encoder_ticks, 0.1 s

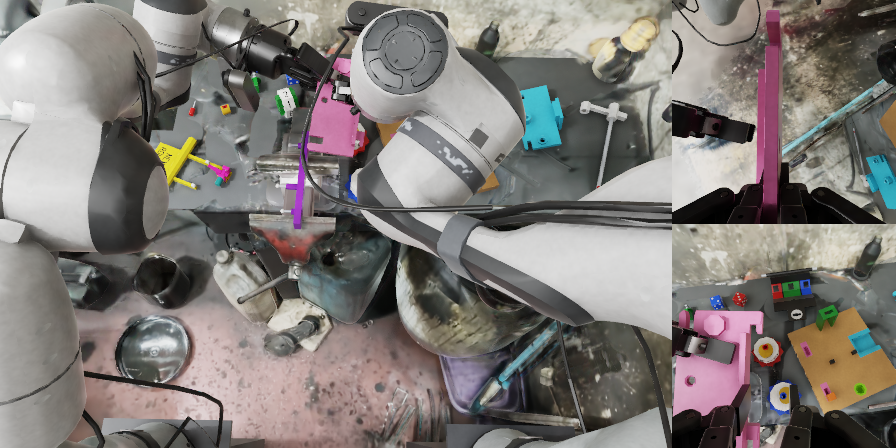R joints 33 -11 -5 -135 -31 147 57, 529 -64 325, 51 -3 -86, -12 -99 -4, 36. L joints -12 40 10 -87 -80 76 -125, 586 -15 296, -37 -92 -12, 30 0 -95, 9. Camera 72 -2 922, 39 0 -92, 2 -100 1
2422,1922,1995,511,1699,3722,2701,36,1913,2508,2167,1062,1143,2912,627,9

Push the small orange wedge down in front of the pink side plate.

2432,1915,1942,493,1796,3713,2523,36,1913,2507,2167,1062,1143,2912,627,0
